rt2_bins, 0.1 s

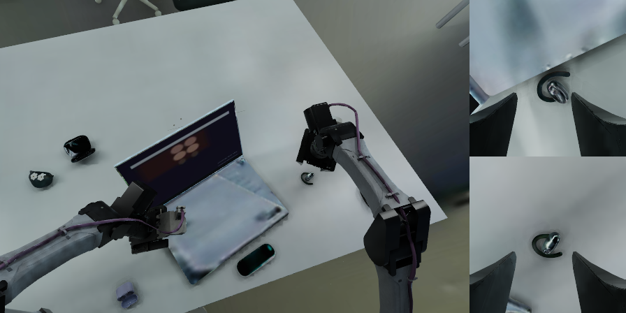R 488 -257 66, 35 -12 -93, -30 -95 1, 60. L 255 210 37, 9 -36 -93, -98 -17 -3, 58. Camera 64 -19 895, 47 0 -88, 4 -100 1

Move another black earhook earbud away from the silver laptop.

0 128 128 128 128 128 128 78 128 128 126 127 128 128 87
